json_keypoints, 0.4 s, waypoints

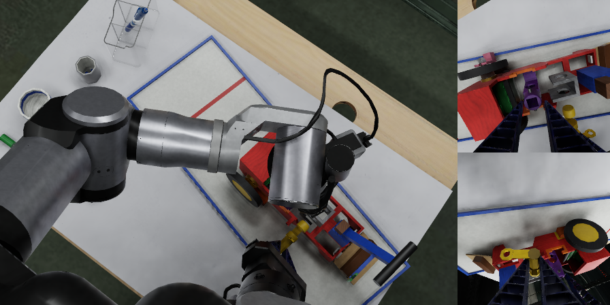R 284 -10 89, 45 16 -88, 18 95 26, 16. L 387 23 106, 15 -9 -99, -42 -91 2, 33. Camera 146 -2 1197, 19 14 -97, 59 -81 0
{"right": {"points": [230.6, -28.4, 194.6, 281.0, -26.7, 84.2, 287.6, 7.6, 93.7]}, "left": {"points": [369.2, 33.8, 224.1, 375.9, -0.8, 106.3, 398.3, 47.6, 105.5]}}

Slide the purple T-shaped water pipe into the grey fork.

{"right": {"points": [230.6, -28.5, 194.6, 282.4, -19.2, 86.3, 286.0, -0.2, 91.5]}, "left": {"points": [377.7, 29.3, 216.4, 379.9, 1.7, 97.1, 397.6, 47.2, 96.9]}}
